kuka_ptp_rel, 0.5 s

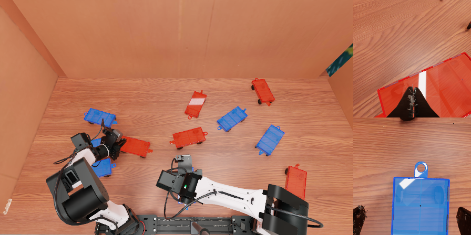R joints 70 98 62 -43 23 64, 184 42 77, 43 3 -90, 6 -100 0, 97. L joints 35 100 45 -17 55 66, 338 318 75, 63 -55 -55, -65 -76 2, 0. Camera 17 54 890, 48 2 -88, 1 -100 -2

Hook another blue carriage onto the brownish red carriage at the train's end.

R: PTP_REL {A1 0.07, A2 0.04, A3 -0.23, A4 0.21, A5 0.13, A6 -0.09}
R: GRIP(97.4)
L: PTP_REL {A1 0.07, A2 0.14, A3 0.04, A4 -0.01, A5 0.02, A6 0.10}
